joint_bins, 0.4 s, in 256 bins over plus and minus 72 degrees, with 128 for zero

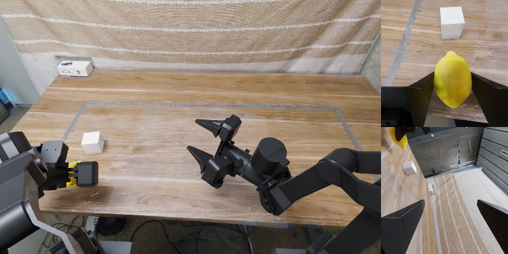R joints 36 93 18 82 -23 -73, 270 26 182, 51 85 13, 15 -23 96, 86. L joints 43 58 29 -31 22 31, 218 367 68, 60 5 -80, 10 -100 1, 50. Camera -123 18 614, 70 4 -71, 4 -100 -1

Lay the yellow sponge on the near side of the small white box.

128 128 128 128 128 128 255 114 154 134 148 119 117 112
